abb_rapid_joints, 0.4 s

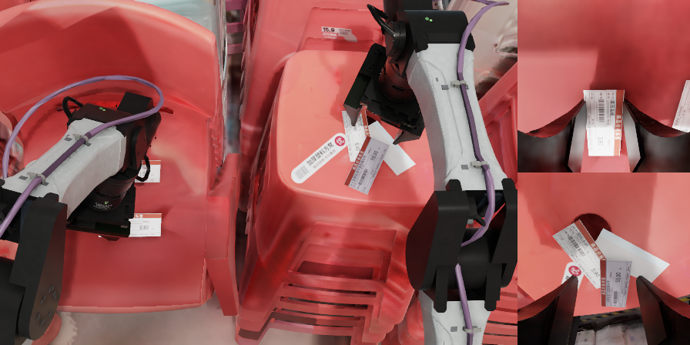R joints 1 142 140 -73 5 28, 509 -238 121, 26 -8 -96, -46 -89 -5, 62. L joints -17 131 96 -62 -21 -108, 398 163 14, -2 37 -93, 100 0 -2, 36. Camera 2 -1 928, 47 -6 -88, -3 -100 6
T_ROB_R: MoveAbsJ [1.2,141.8,139.9,-72.7,5.2,28.2], vmax, fine, tool0;
T_ROB_R: g_MoveTo 62.0;
T_ROB_L: MoveAbsJ [-16.6,131.0,95.7,-62.4,-20.7,-107.8], vmax, fine, tool0;
T_ROB_L: g_MoveTo 36.2;

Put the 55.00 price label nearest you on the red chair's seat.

T_ROB_R: MoveAbsJ [1.0,145.0,139.5,-73.7,5.3,27.7], vmax, fine, tool0;
T_ROB_R: g_MoveTo 55.8;
T_ROB_L: MoveAbsJ [-16.1,130.1,95.4,-62.0,-20.7,-107.4], vmax, fine, tool0;
T_ROB_L: g_MoveTo 29.6;
